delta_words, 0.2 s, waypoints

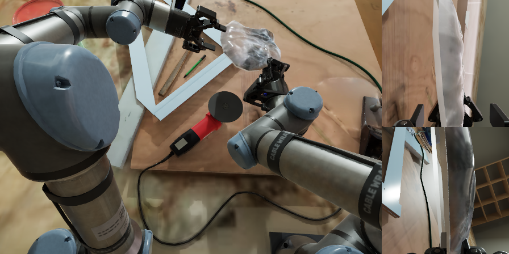R 237 574 502, 0 9 100, 34 -94 8, 17. L 77 520 547, 93 35 -11, 36 -93 5, 74. Camera 752, -2 91 42, 100 2 0

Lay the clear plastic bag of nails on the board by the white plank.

R right 0 tipaway 0 close 17 L right 1 up 3 away 3 tipnear 2 ccw 1 tipright 1 open 1
